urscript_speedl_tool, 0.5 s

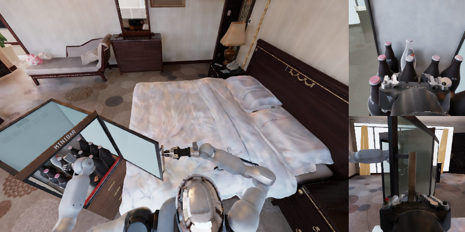R -72 841 457, -99 14 -1, -1 0 100, 17. L -746 919 433, -78 53 33, 38 -1 92, 56. Camera 1261, 1 72 70, 100 -1 0

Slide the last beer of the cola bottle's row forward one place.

speedl(in_tool([0.000, 0.000, 0.000, 0.00, 0.00, 0.00]), a=5) # right
rq_move(255) # right
speedl(in_tool([0.042, 0.001, 0.050, 0.06, 0.00, -0.05]), a=5) # left
rq_move(113) # left
